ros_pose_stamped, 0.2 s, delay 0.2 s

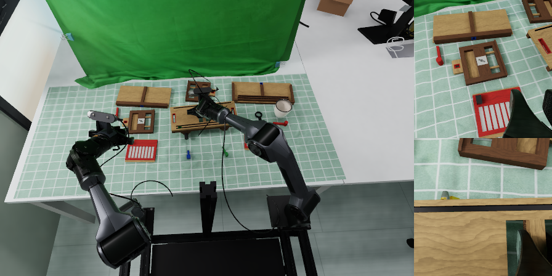R 447 28 67, 50 3 -87, 8 -100 1, 12. L 262 318 238, 73 -18 -66, -24 -97 0, 24. Camera -170 45 951, 48 -3 -88, -5 -100 1
right_pose: {position: {x: 0.4470, y: 0.0283, z: 0.0666}, orientation: {x: -0.965, y: -0.039, z: -0.260, w: 0.007}}
right_gripper: {position: 0.0120}
left_pose: {position: {x: 0.2622, y: 0.3183, z: 0.2377}, orientation: {x: 0.905, y: -0.111, z: 0.408, w: 0.049}}
left_gripper: {position: 0.0236}

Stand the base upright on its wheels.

right_pose: {position: {x: 0.4462, y: 0.0286, z: 0.0572}, orientation: {x: -0.967, y: -0.034, z: -0.254, w: 0.008}}
right_gripper: {position: 0.0000}
left_pose: {position: {x: 0.2622, y: 0.3184, z: 0.2377}, orientation: {x: 0.905, y: -0.111, z: 0.408, w: 0.049}}
left_gripper: {position: 0.0239}
